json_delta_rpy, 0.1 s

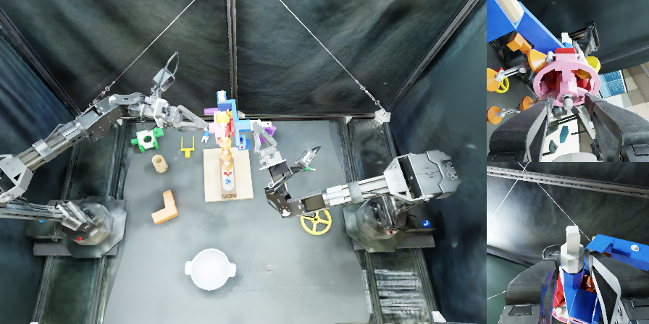R 157 -57 385, 88 32 36, 37 2 -93, 24. L 157 74 390, -19 -98 -9, -37 -1 93, 33. Camera -251 -6 1043, 43 -2 -90, -2 -100 2

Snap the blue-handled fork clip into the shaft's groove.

{"right": {"grip": 0.30}, "left": {"position": {"x": 0.8, "y": 3.1, "z": 0.4}, "grip": 0.54}}
